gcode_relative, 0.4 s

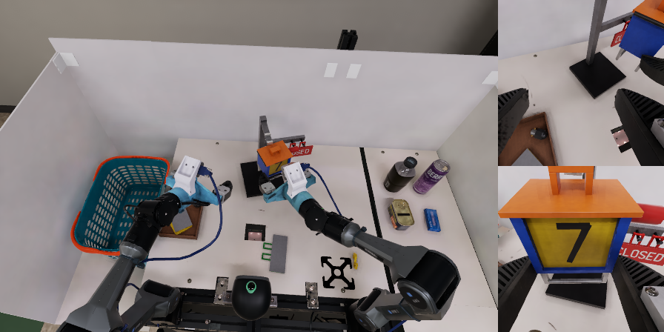R 365 -24 196, 82 43 -37, 47 -88 1, 80. L 305 175 232, 75 -36 -55, -39 -92 7, 96. Camera -142 44 952, 57 2 -82, 6 -100 1

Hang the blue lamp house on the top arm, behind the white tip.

T1 G91 G1 X0.2 Y-0.4 Z-0.9 A0.1 B0.1 C0.2 S39.3
T2 G91 G1 X0.0 Y0.0 Z0.0 A0.0 B0.0 C0.0 S96.6
